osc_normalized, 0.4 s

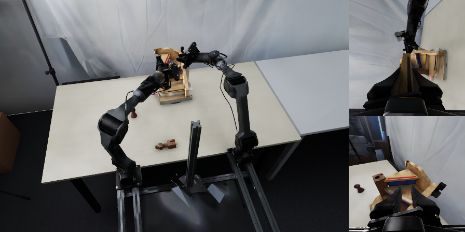R 569 -78 256, 57 75 -32, 81 -57 12, 21. L 372 23 355, 83 -43 -37, -47 -16 -87, 26. Camera -560 166 1146, 62 -12 -78, -18 -98 0

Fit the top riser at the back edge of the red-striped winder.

[0.019, -0.006, -0.010, 0.016, 0.003, -0.005, 0.56, 0.237, -0.031, 0.026, -0.262, 0.104, 0.218, 0.74]
